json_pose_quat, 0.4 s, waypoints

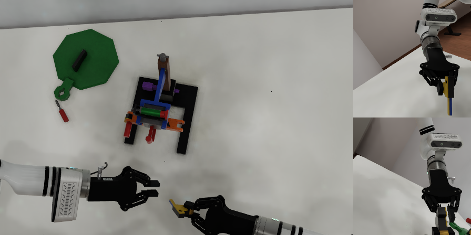R 191 -35 124, 38 90 -19, 81 -23 53, 12. L 241 34 125, -2 -93 -38, -82 23 -53, 14. Camera 111 -3 1038, 29 -3 -96, -9 -100 0
{"right": {"position": [0.191, -0.035, 0.124], "rotation": [0.188, -0.497, -0.590, -0.608], "gripper": 0.012}, "left": {"position": [0.241, 0.034, 0.125], "rotation": [0.265, 0.377, -0.740, 0.490], "gripper": 0.014}}

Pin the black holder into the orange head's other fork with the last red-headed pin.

{"right": {"position": [0.166, -0.055, 0.126], "rotation": [0.189, -0.500, -0.586, -0.609], "gripper": 0.000}, "left": {"position": [0.243, 0.054, 0.133], "rotation": [0.354, 0.519, -0.650, 0.428], "gripper": 0.031}}
